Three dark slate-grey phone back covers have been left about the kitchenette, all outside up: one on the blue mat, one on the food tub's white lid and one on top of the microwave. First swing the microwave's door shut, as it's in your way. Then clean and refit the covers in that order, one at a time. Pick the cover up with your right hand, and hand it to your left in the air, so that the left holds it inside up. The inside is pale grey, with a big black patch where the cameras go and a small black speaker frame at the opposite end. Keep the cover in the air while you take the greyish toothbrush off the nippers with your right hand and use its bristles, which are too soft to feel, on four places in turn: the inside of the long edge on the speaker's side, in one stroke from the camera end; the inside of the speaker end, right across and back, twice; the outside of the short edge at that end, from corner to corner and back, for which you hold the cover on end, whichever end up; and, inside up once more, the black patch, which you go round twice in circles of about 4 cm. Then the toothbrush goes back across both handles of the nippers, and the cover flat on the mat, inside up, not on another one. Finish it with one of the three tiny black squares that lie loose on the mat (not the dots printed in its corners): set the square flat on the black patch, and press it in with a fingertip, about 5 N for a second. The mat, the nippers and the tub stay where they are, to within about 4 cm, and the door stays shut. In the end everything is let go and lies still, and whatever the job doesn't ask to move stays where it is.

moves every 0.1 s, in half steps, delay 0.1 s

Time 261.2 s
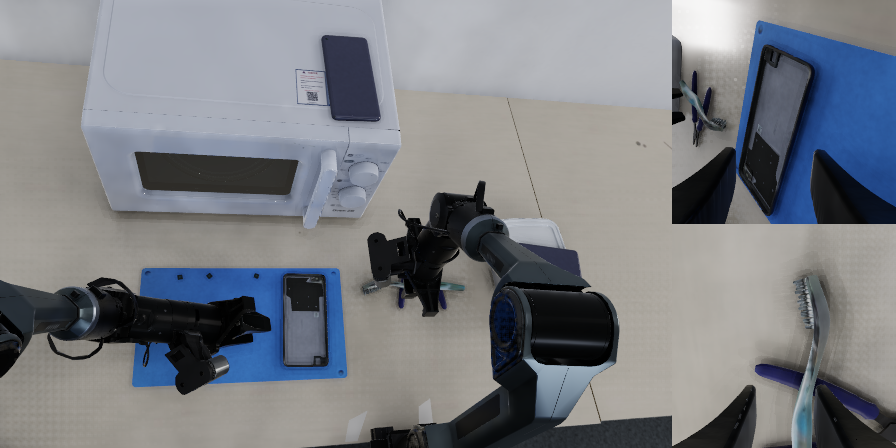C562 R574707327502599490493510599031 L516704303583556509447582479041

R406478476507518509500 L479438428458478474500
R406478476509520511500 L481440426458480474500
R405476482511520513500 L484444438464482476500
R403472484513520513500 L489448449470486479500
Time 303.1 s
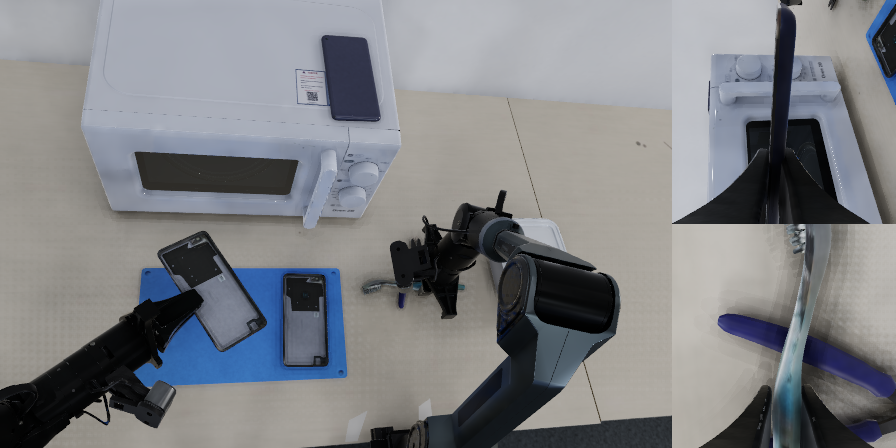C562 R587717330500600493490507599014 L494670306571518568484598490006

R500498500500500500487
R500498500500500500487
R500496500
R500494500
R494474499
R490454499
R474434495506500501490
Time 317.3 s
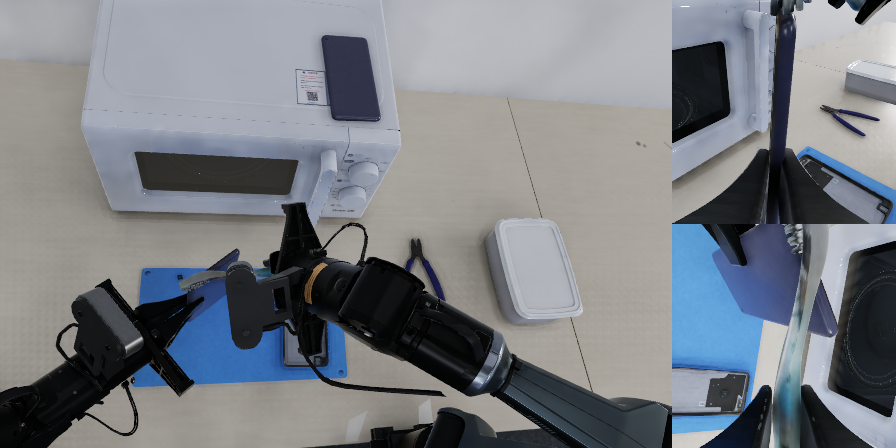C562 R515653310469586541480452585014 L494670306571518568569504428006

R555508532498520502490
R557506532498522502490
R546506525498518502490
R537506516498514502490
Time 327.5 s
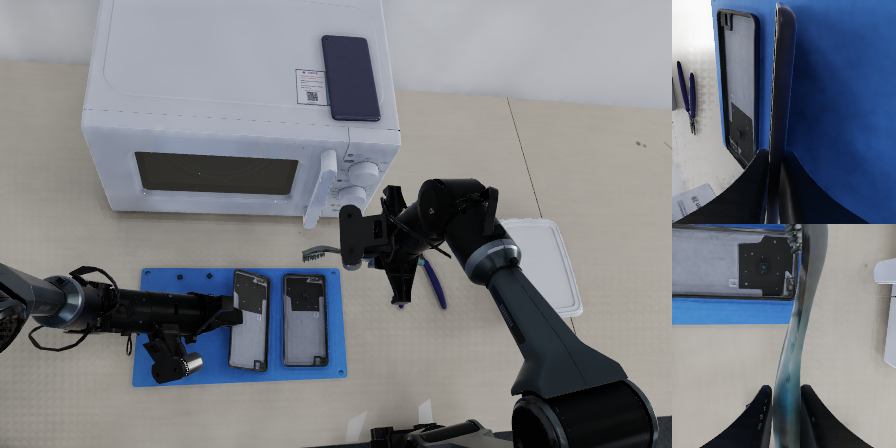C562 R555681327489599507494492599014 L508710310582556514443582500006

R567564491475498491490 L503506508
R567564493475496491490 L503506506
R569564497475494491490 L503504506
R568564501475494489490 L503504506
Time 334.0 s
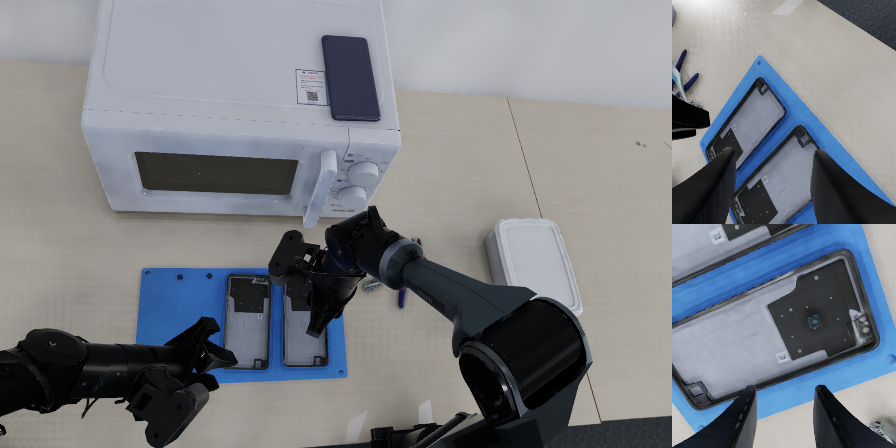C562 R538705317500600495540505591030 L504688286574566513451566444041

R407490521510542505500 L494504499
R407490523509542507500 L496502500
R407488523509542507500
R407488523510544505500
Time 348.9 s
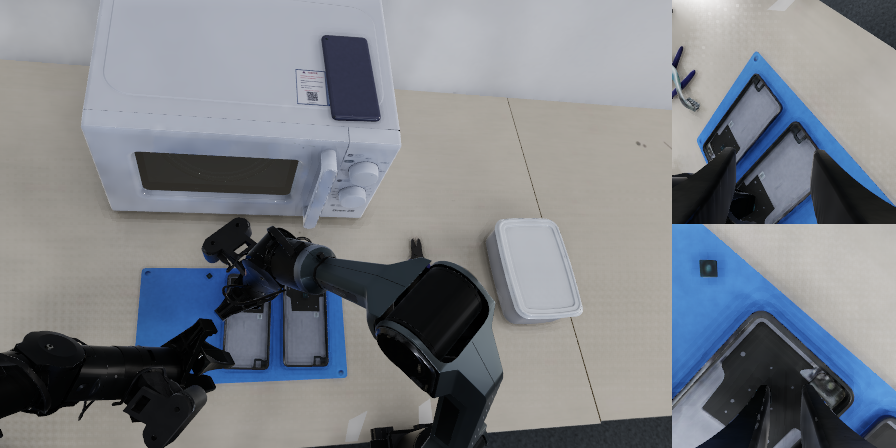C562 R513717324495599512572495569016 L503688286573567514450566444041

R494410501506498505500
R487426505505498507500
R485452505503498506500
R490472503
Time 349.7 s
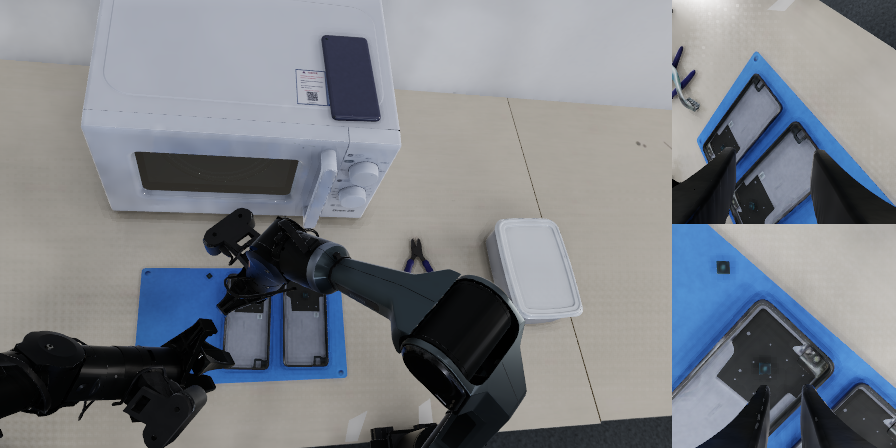C562 R513707323495599513572495569016 L503688286573567514450566444041

R496490502
R498496502
hold
hold
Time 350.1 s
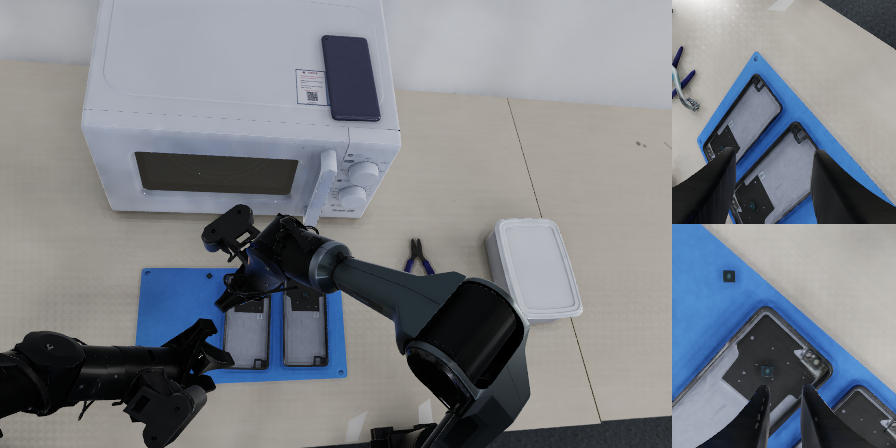C562 R512706324493599513572496569016 L503688286573567514450566444041

hold
hold
R491478505504504500540
R483456510506508503540
R472422517507514507540
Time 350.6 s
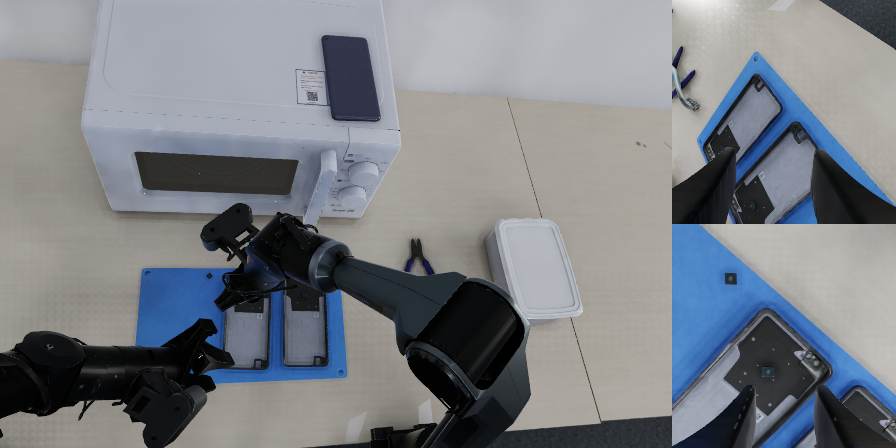C562 R511704324493599514573496569041 L503688286573567514450566444041

R467398525511516507538
R471382529515518508525
R477376530517518508509
R490376535517518510500
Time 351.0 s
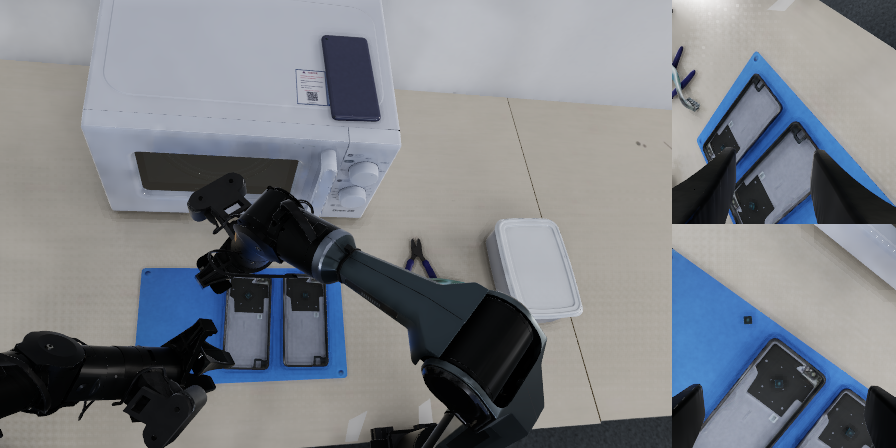C562 R506690327490598519578496563088 L503688286573567514450566444041

R500376540517518510500
R515380548519518510500
R529384555519520510500
R546398563519522510500
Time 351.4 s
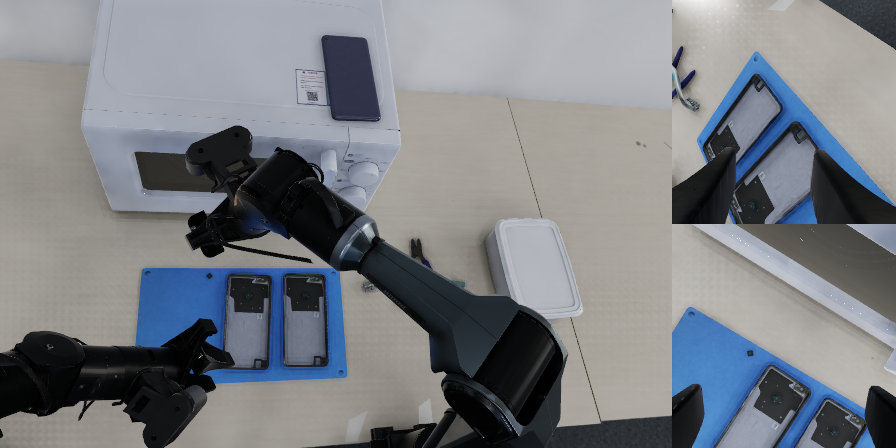C562 R503669333485594529583496556089 L503688286573567514450566444041

R554412566517522510500
R558432564515520508500
R558444562511518507500
R558456560512518505500
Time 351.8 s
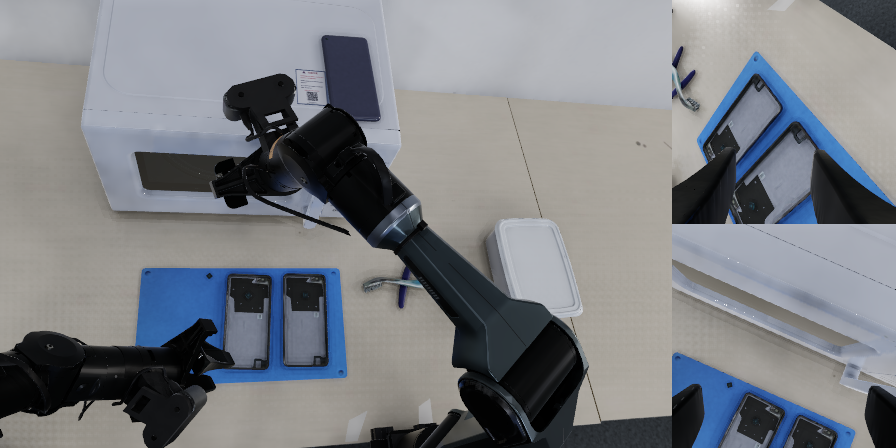C562 R511652344482590540590498544089 L503688286573567514450566444041

R558462558510518505500
R557468556510518505500
R556470558510518505500
R556474558510518505500
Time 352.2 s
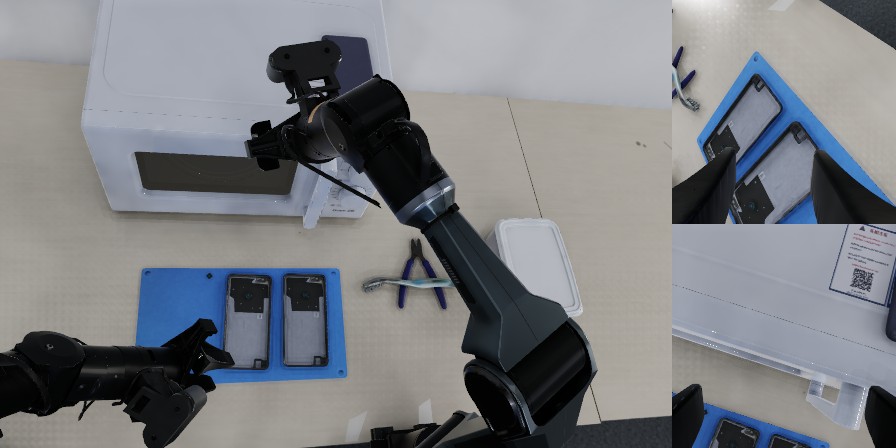C562 R521645354484587547594498534089 L503688286573567514450566444041

R556476558507518507500
R554478558507518507500
R551480555508516505500
R536488542506512503500
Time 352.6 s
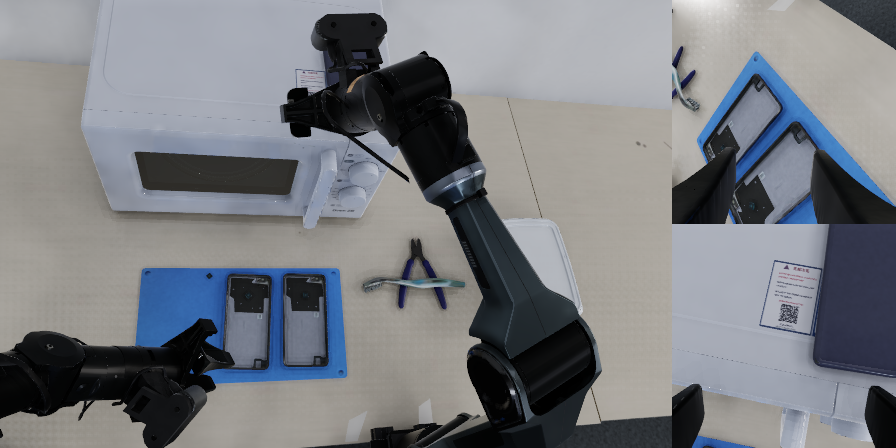C562 R530640362486584553597501524089 L503688286573567514450566444041

R531492535506510503500
R527492531506508503500
R525492531506508503500
R521492528506506503500
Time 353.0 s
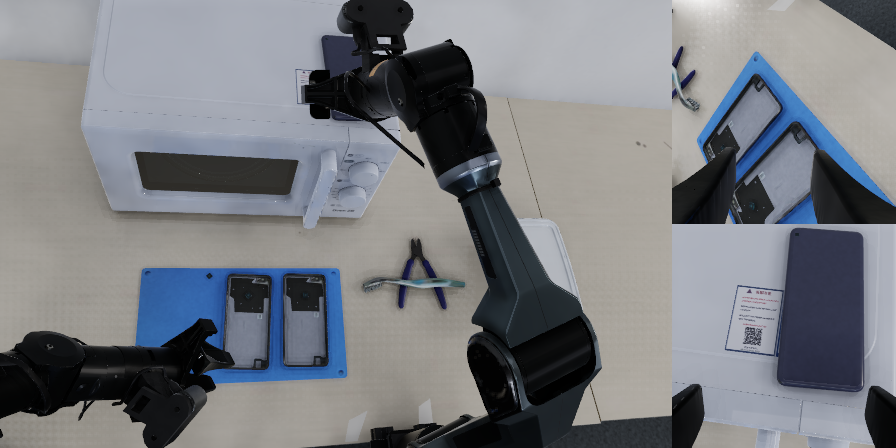C562 R536638367488582555598502518089 L503688286573567514450566444041

R516496524504504502500
R512496521504504502500
R512496521
R512498521504504500500
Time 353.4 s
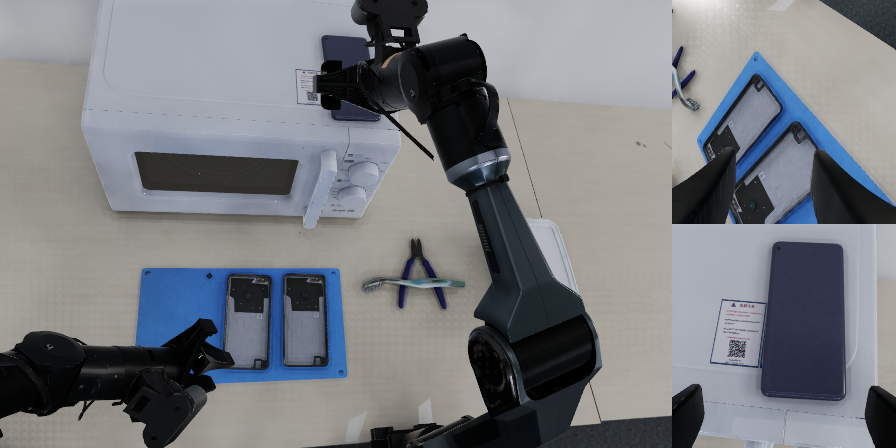C562 R539636369489581557599503516089 L503688286573567514450566444041

R514498522
R514498520504504500500
R510500517
R505502513
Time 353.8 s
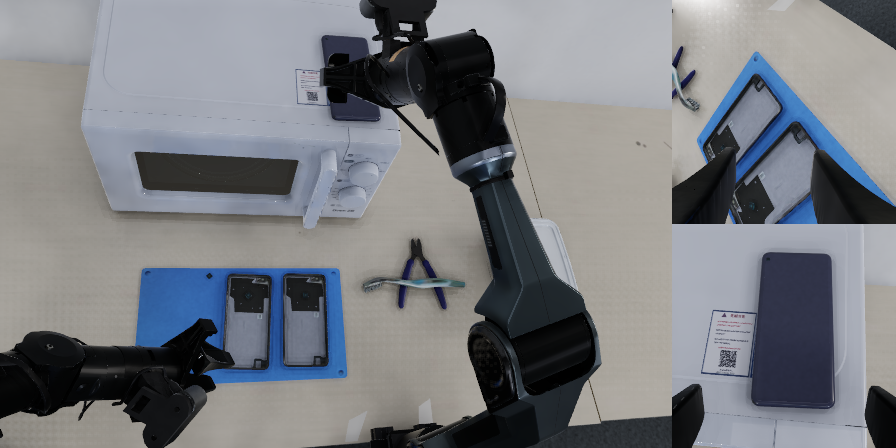C562 R541635371489581558599503514089 L503688286573567514450566444041

R501502512
R501504512
R501504512
R501504510
R501500508
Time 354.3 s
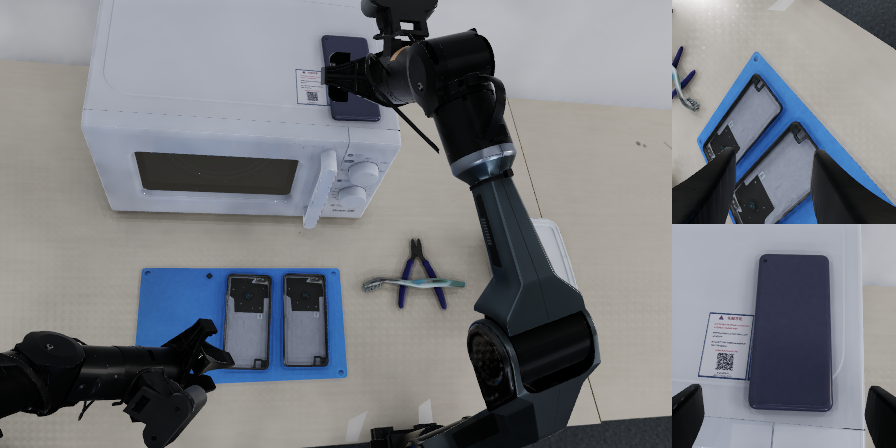C562 R541635372490580558599503514089 L503688286573567514450566444041

R502500504
hold
hold
hold
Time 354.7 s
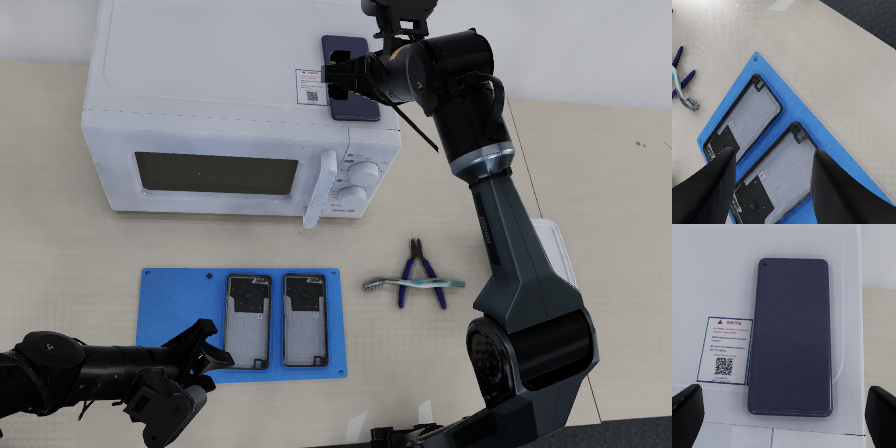C562 R541635373490580559599503514089 L503688286573567514450566444041

hold
R502516504496502500500
R501532510494502497500
R500552516490502497500
R500562518486502495500
R503560514486502495500
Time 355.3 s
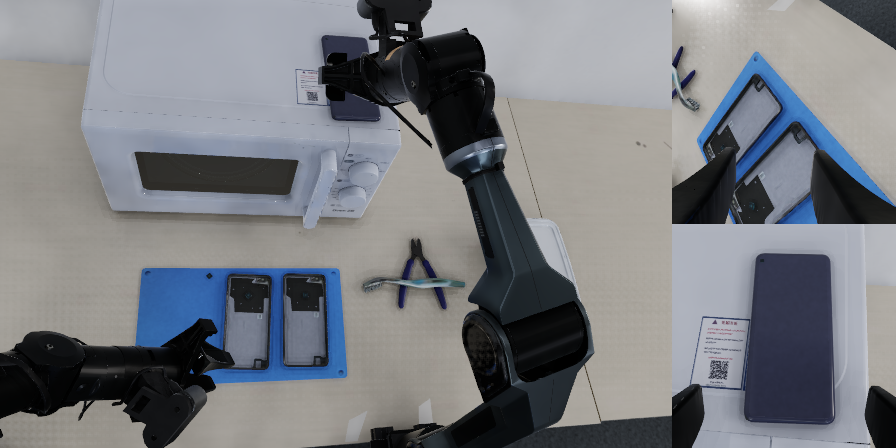C562 R541638374490581558599503513089 L503688286573567514450566444041

R503552510490502497500
R503542508492502497500
R503534506494502497500
R502530504
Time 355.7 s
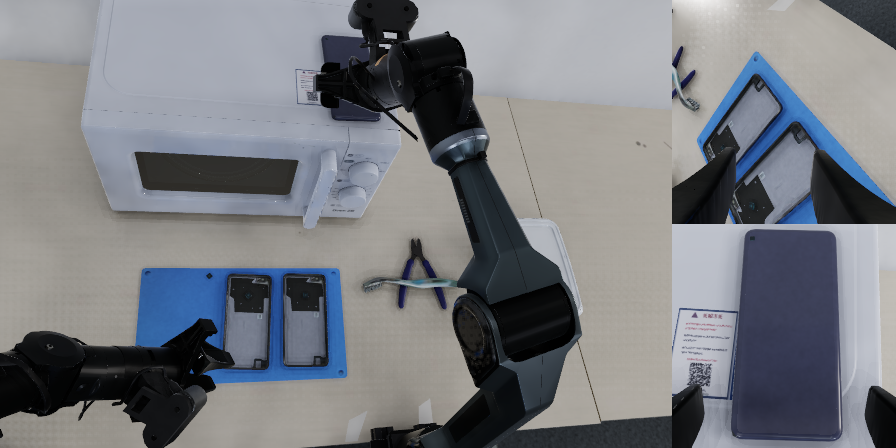C562 R541647377492585553599501512089 L503688286573567514450566444041

R502528504
R504520502
R504520502
R504522502
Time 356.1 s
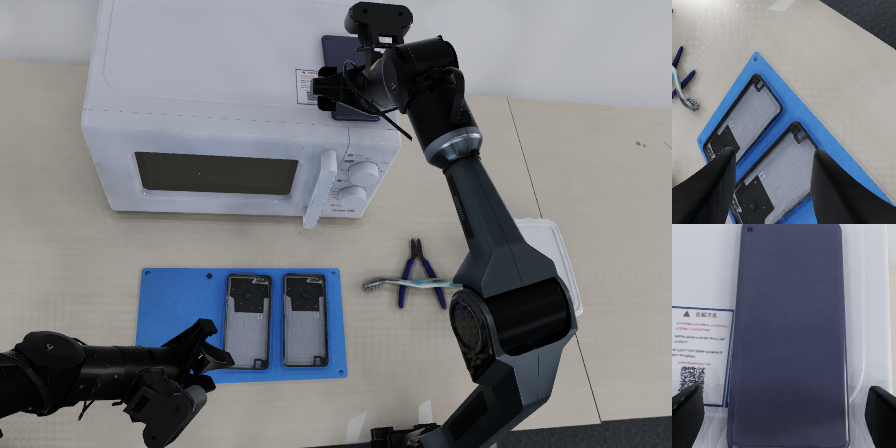C562 R541650378493585552599501512089 L503688286573567514450566444041

R504524502496500498500
R504522500
R502516498
R502512498
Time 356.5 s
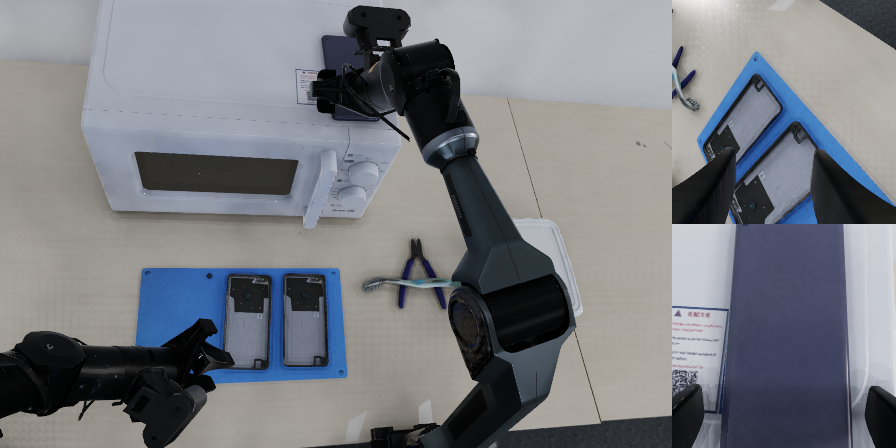C562 R541653378493585552599501512089 L503688286573567514450566444041

R502508498
R502508498
R502508496
R502508496
R502506498
hold
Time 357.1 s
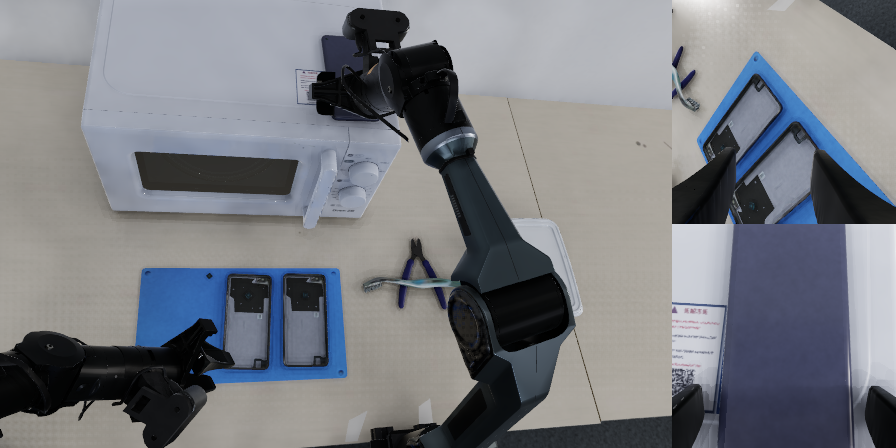C562 R541654378493586551599501512089 L503688286573567514450566444041

hold
hold
R500500498500500500460 L500500500500500500491
R500500498500500500460 L500500500500500500491
R500492498500500500460 L500500500500500500495
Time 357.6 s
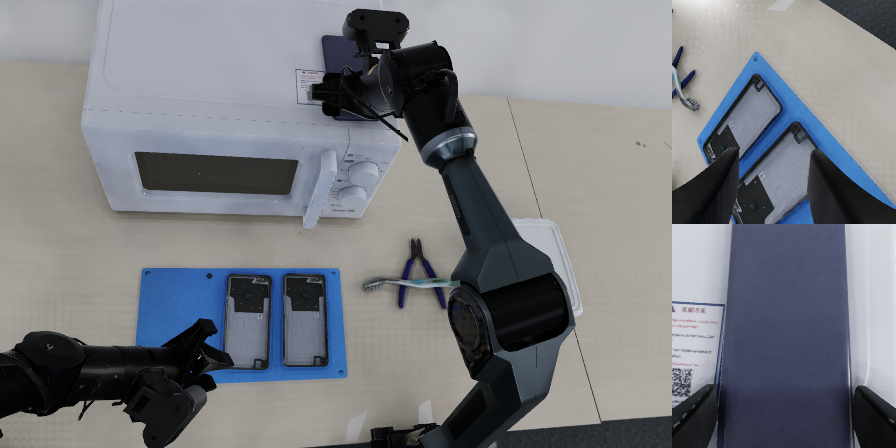C562 R541654378493586551599500512074 L503688286573567514450566444037

R500484498500500500460
R499464492500496496460
R497444486503490492490
R497442472508480483490
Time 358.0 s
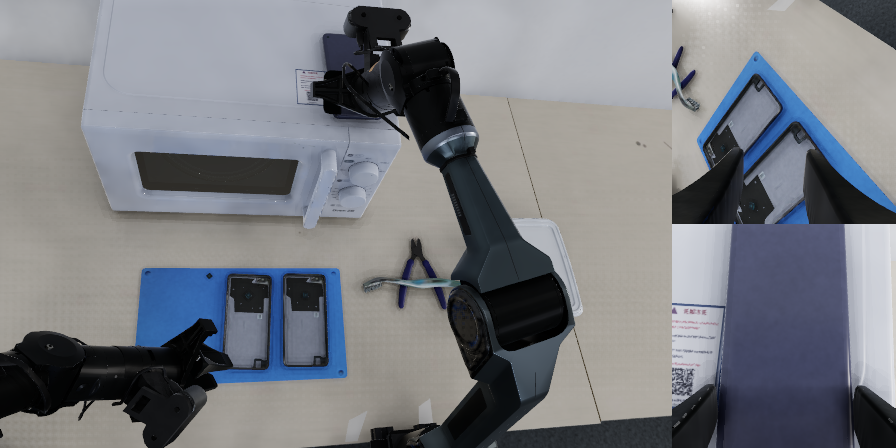C562 R541652378494586551599500512074 L503688286573567514450566444033

R496448461511472475490
R493456451513466471490
R495466447513464469490
R495472447513464467490
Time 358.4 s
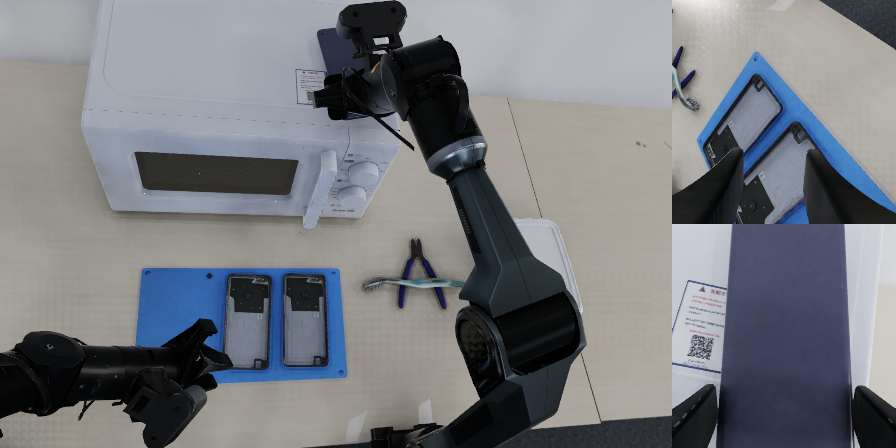C562 R541645374497584554596489524074 L503688286573567514450566444033

R495470451515464467490
R493470453517464468490
R493470453517462468490
R493472453517462468490
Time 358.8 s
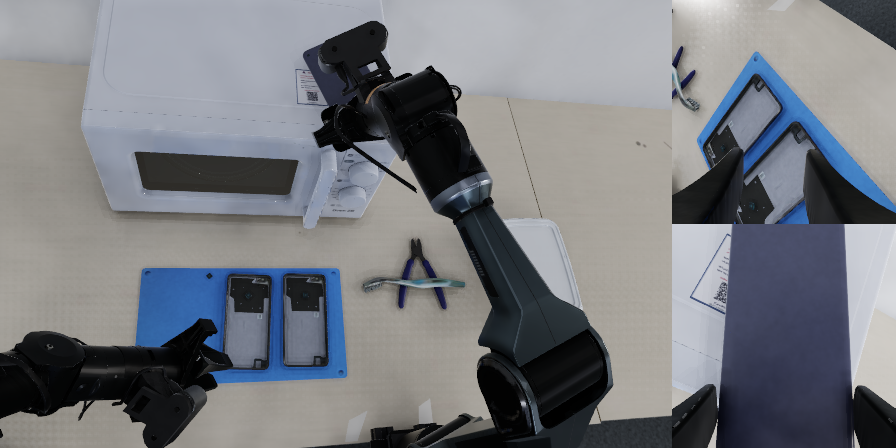C562 R541642364501581559584467543074 L503688286573567514450566444033

R493472453517462468490
R493474453519464470490
R493476453519464470490
R491478455519464470490
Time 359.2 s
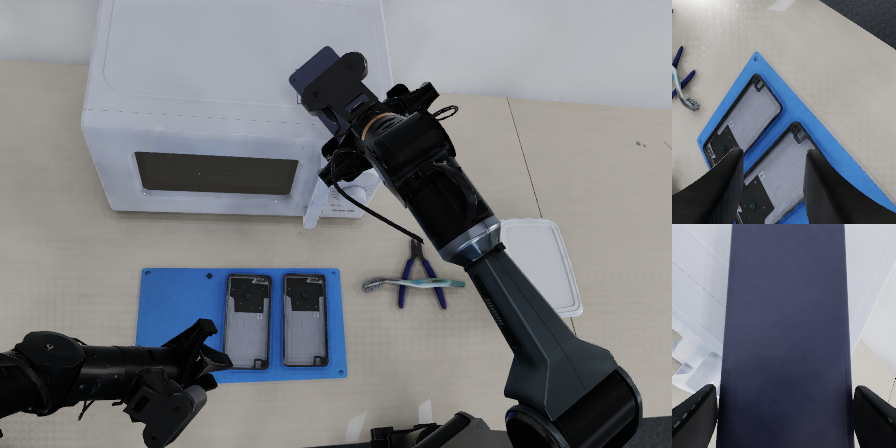C562 R540639356502575566566449555074 L503688286573567514450566444033

R491478455517464470490
R492480457517464468490
R492482459517464468490
R494486461517464468490
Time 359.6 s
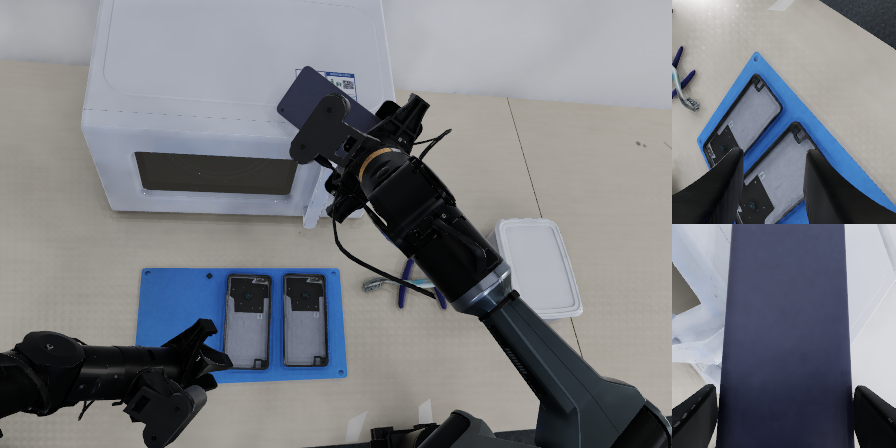C562 R539638348501569572543435562074 L503688286573567514450566444033

R494490461517464470490
R494494463517464468490
R493496465517466468490
R495500469516468465490
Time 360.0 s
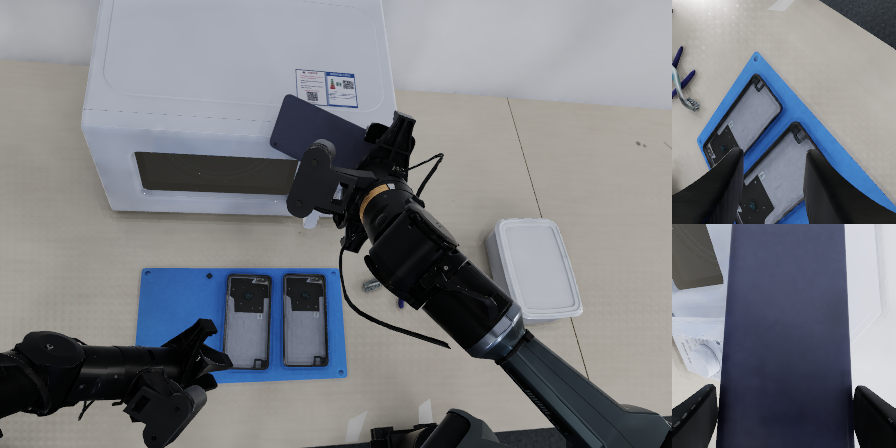C562 R538638342499563578517424562074 L503688286573567514450566444033

R497504472516468465490
R497508474516468463490
R496510476516470463490
R496512478516470463490
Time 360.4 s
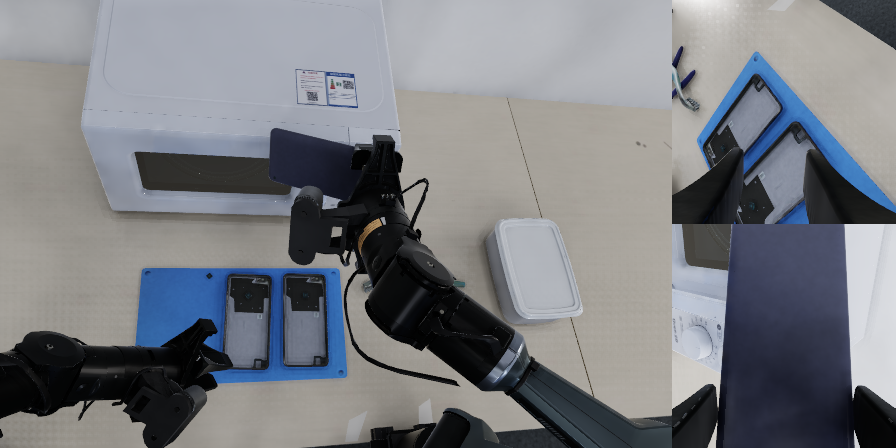C562 R538640337497558582490419557074 L503688286573567514450566444033

R496514479516472463490
R496516481516472461490 L505492511494496495500
R496516483516472461490 L512484523489492491500
R498516484516474461490 L520470540480484484500
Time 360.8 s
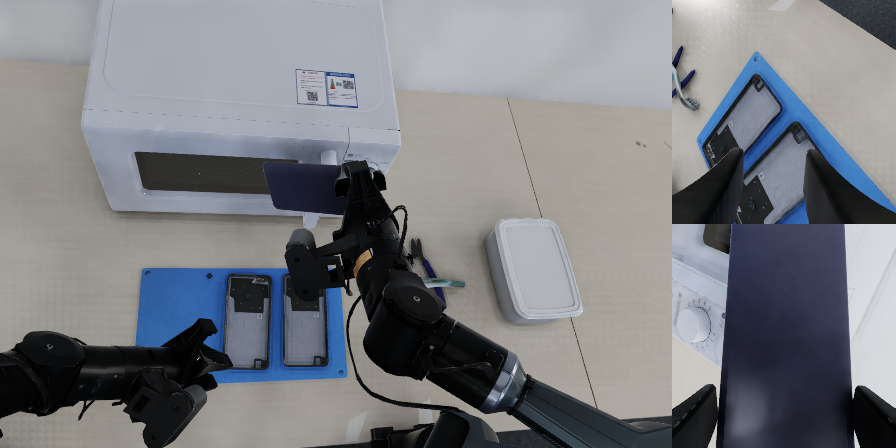C562 R538644334495553585463420547074 L503688286573566514451566443033

R498518484516474461490 L525460553474480479500
R497518486518474462490 L526458559468478479500
R497518486518474462490 L526456561466478478500
R497516486518474464490 L526456563464478476500
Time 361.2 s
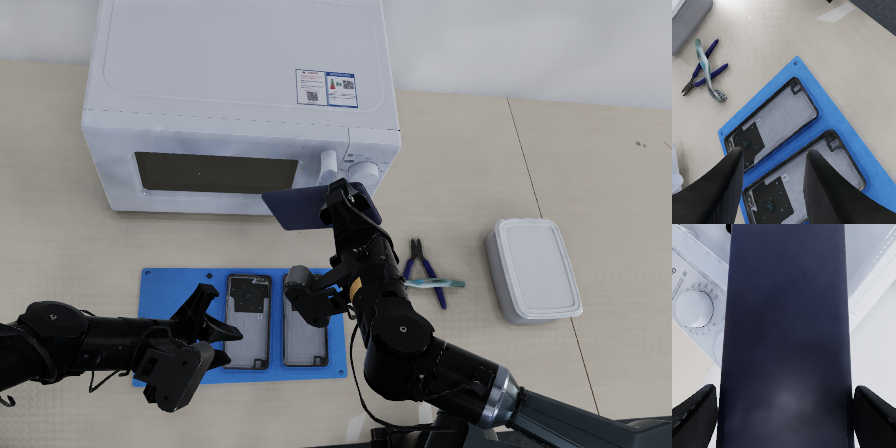C562 R537649331493547588439428534074 L507682294579560514466562429033

R495516485518474464490 L526454563462478476500
R498516484518474464490 L526454565462478476500
R498516484516472461490 L524454565462480478500
R498516484516472461490 L522454565462480478500
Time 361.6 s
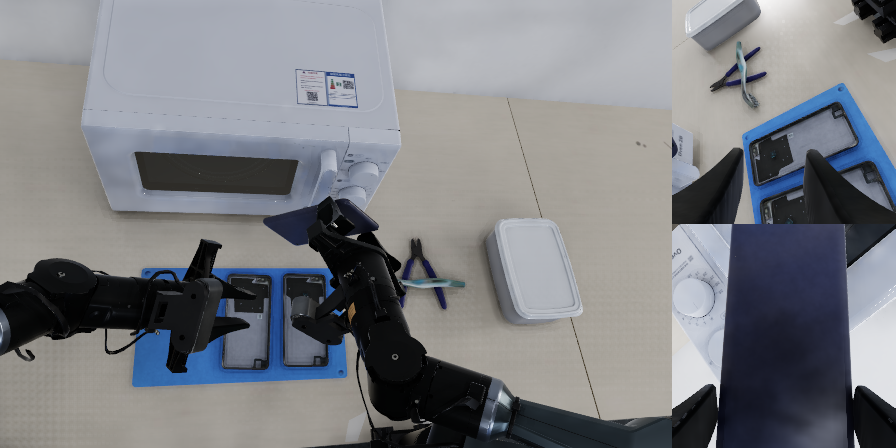C562 R537653329488542590421441517074 L511674305584552514483550415033

R498514484516474465490 L518458560464482480500
R499508488513482475490 L514470544473486485500
R499504490512486479490 L512476537477490488500
R501504490510486481490 L513480533479492488500
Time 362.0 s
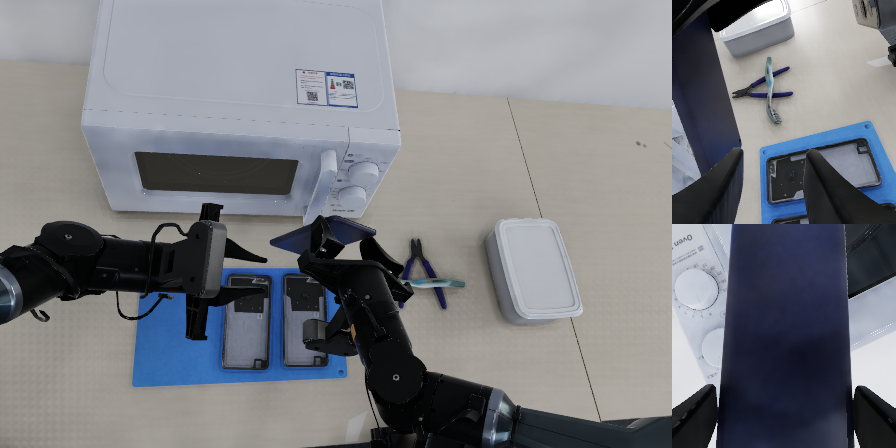C562 R536656326483538591410456502074 L514667314588546515497536407033

R503504492510488483490 L513482533481492488500
R505502494510490485490 L511484529485492490500
R500498496507492491490 L508488523489494493500
R500498496507494493490 L508490521488494495500
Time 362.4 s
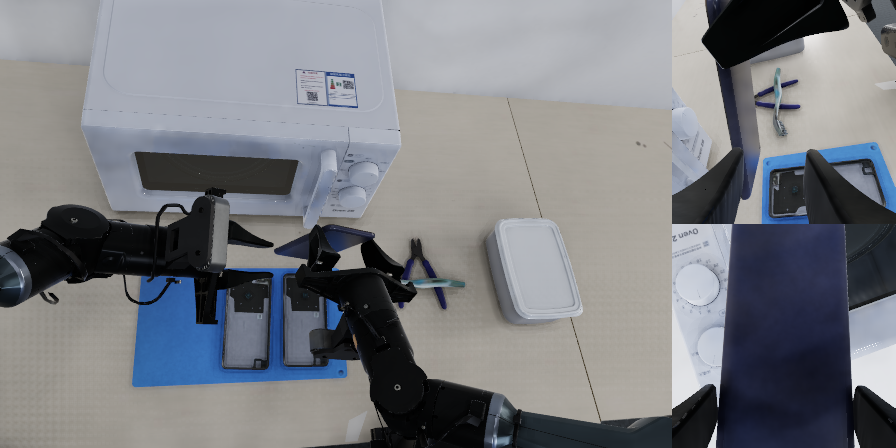C562 R536658325480537591407465494074 L516664318589542515503527404033

R501498494507494493490 L508490521488494495500
R501498494507494491490 L508490521489494493500
R502498496507494491490 L508492521491496493500
R504496498507496491490 L508492519491496493500
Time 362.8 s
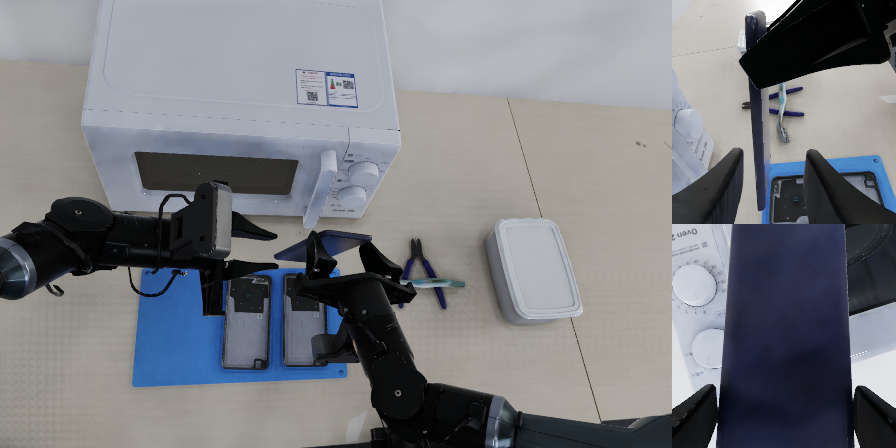C562 R536659324478536591406469489074 L517663320590541515506523403033

R506496499505498494490 L506492517492496495500
R504494500 L505494513494498495500
R504492500 L503496510
R504494500 L501498508
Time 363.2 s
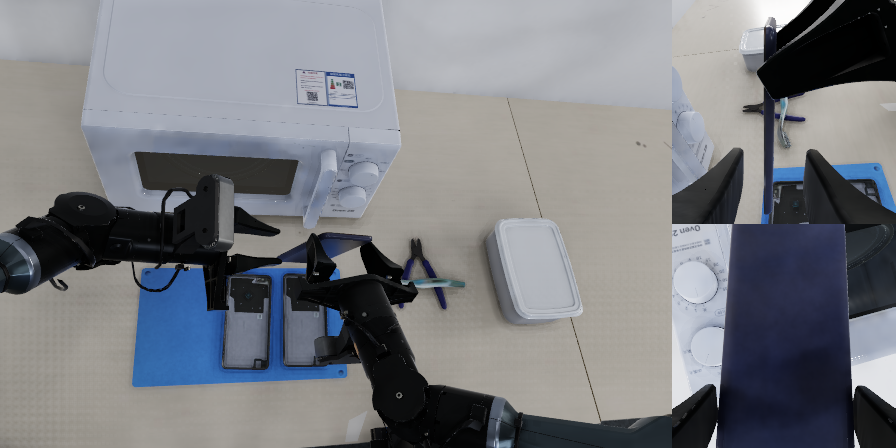C562 R536659324477536591405472487074 L518662321590540515507520402033

R504494500 L501498510
R502494500 L501498510
R502496500 L501498506
R504496500
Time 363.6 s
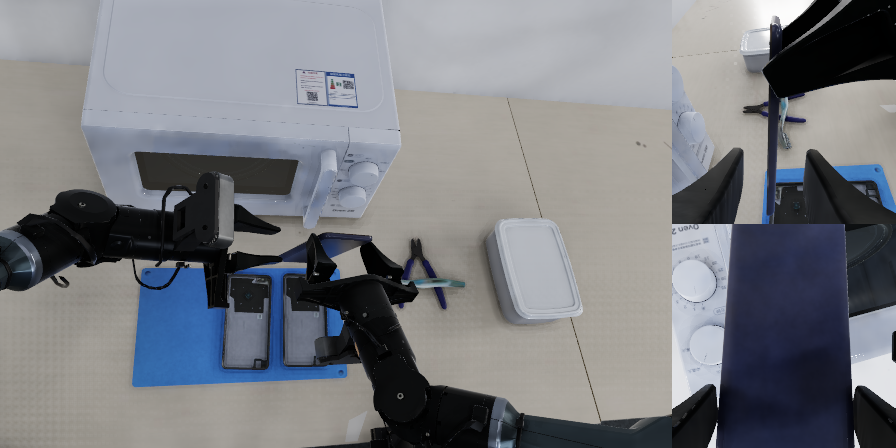C562 R536659323477535591405472487074 L518662322591540515508519402033

R504496502
R504498502
hold
hold
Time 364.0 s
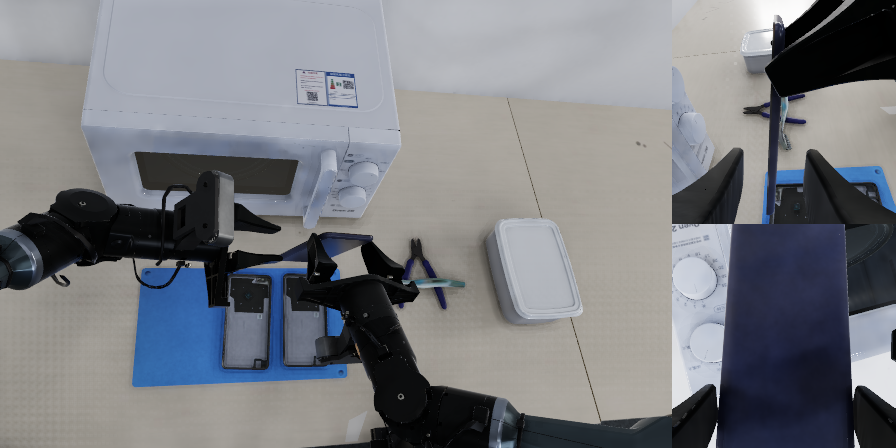C562 R536659323477535591405472487074 L518662322591539515508519402033

hold
L514508503
L528516505500498500500
L536520506
L538520504
L534516503502498502500
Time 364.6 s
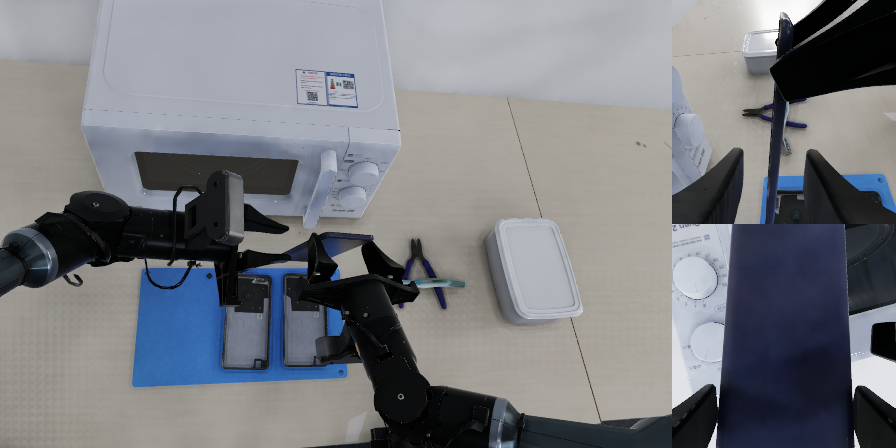C562 R536659324477535591405472487074 L522664323591538515509516402033

L528514505
L520510502
L516510502
L516508502
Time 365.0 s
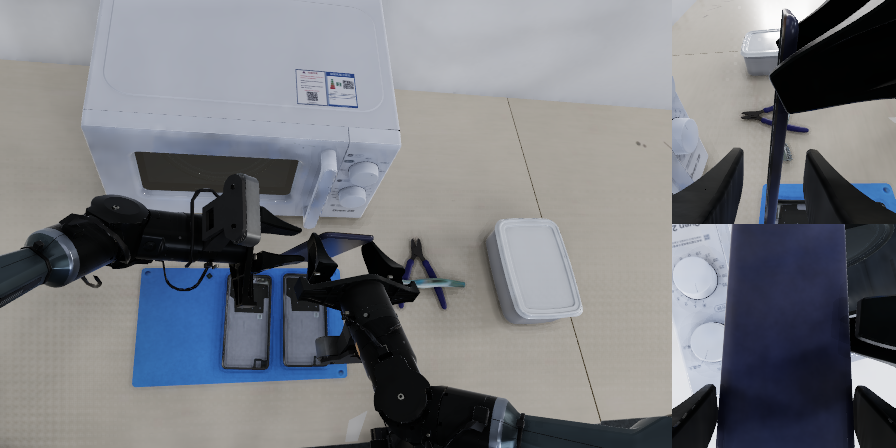C562 R536659324477535591405472487074 L526666324591538515510515402033

L518510502
L520510500
L514508499
L508506499
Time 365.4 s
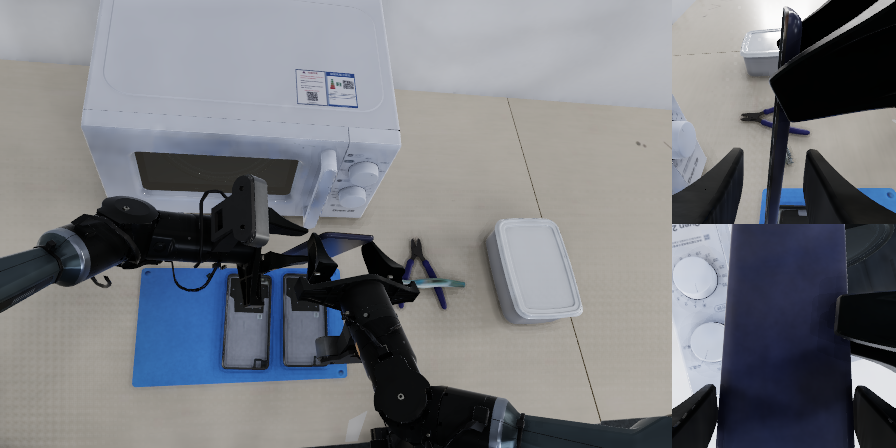C562 R536659324477535591405472487074 L528667324591538516510515402033

L504504498
L504502498
L504502498
L504504498
L502502498
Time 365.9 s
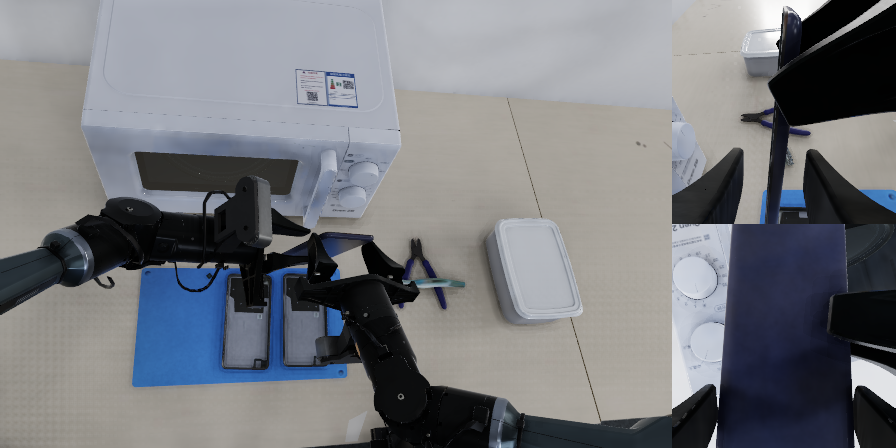C562 R536659324477535591405472487074 L529667324591539516510516402033

hold
hold
hold
hold
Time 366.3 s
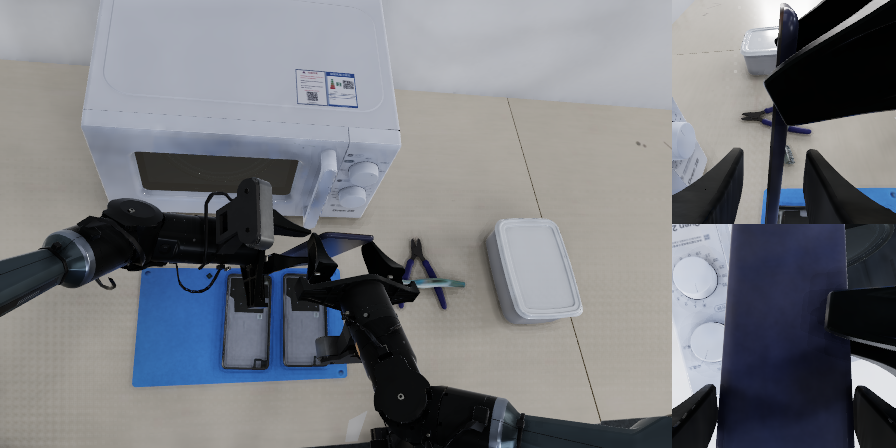C562 R536659324477535591405472487074 L529668324591539516510517402033

L500500500500500500467
L500500500500500500467
L500500500500500500482
L500500500500500500494
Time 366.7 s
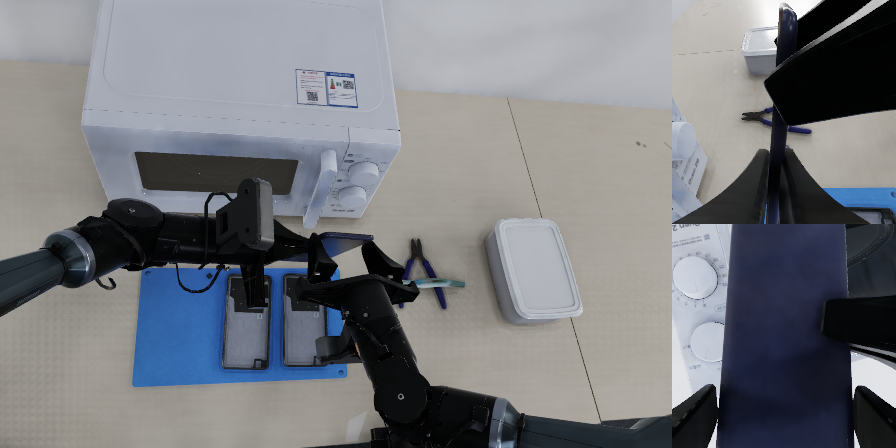C562 R536659324477535591405472487074 L529668324591539516510517402006

L500500500500500500494
L500500500500500500494
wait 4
R501500494500500500517
R501498488500500500517
R507498473498500502513
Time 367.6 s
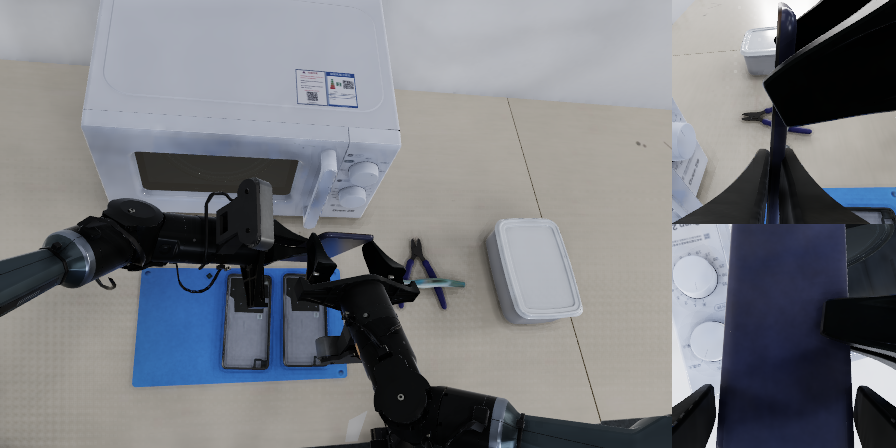C562 R536658323477534591405472486082 L529668324591539516510518402006

R514502457
R529520455486504503500
R540536458478508504500
R549554469467514505500
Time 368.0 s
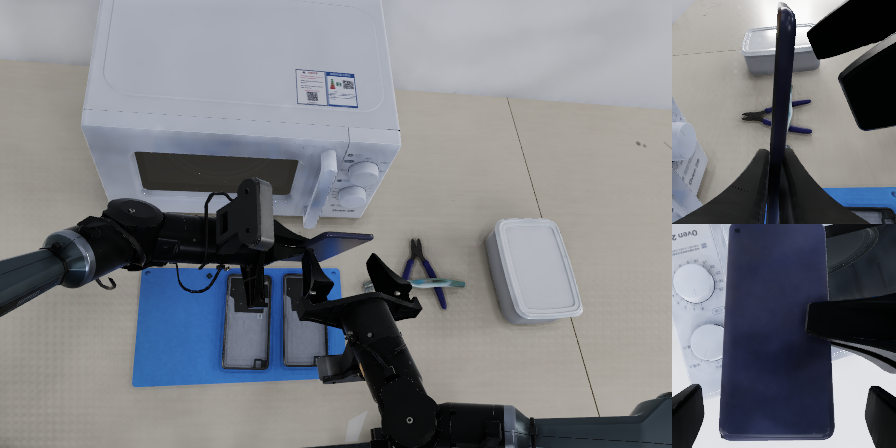C562 R537658317475536590406470486089 L529668324591539516510518402006

R555566475461520504500
R558568484461526506500
R562566488461530508500
R559562494463530510500
